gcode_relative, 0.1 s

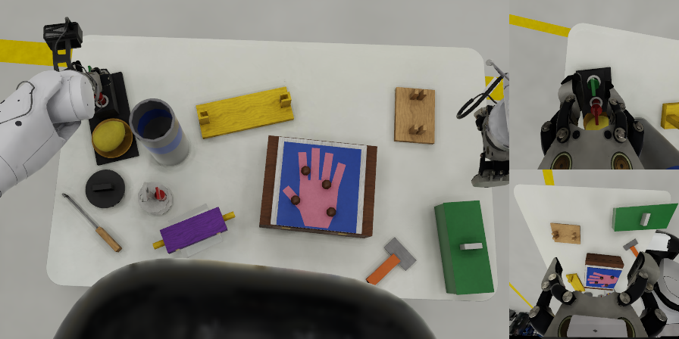R 415 -400 242, 2 -14 -99, -99 -10 0, 123. L 559 378 91, 54 13 -83, 22 -97 -1, 37. Camera 170 -9 1092, 20 2 -98, 8 -100 0

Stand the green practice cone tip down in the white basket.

T2 G91 G1 X0.0 Y0.0 Z0.0 A0.0 B-0.1 C-0.3 S31.9
